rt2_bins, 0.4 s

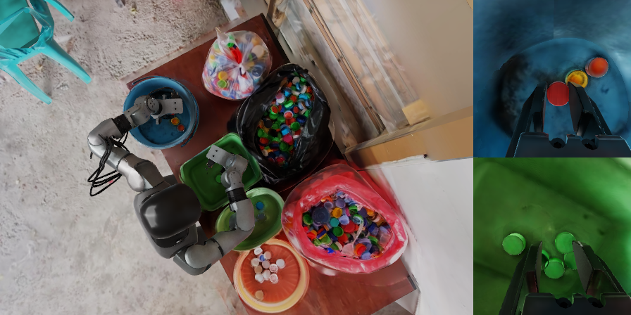R 223 76 41, -17 20 -97, 86 50 -5, 34. L 139 330 42, 34 -16 -93, -43 -90 0, 23. Camera 214 -11 1454, 4 6 -100, 88 -48 0

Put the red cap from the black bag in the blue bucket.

0 128 127 129 128 128 128 147 128 128 123 128 128 128 255
